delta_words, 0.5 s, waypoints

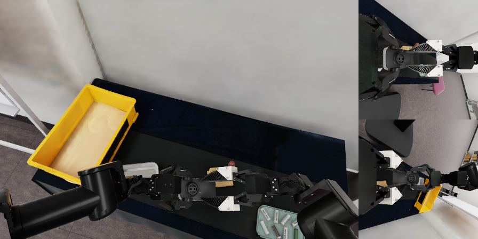R 80 847 259, -72 67 17, 2 -24 97, 47. L 46 857 262, 74 66 15, -2 24 -97, 76. Camera 1058, 0 84 53, 100 0 0

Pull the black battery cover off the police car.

R right 6 up 32 near 5 tipleft 1 close 46 L left 10 down 7 away 5 ccw 1 tipleft 1 close 41
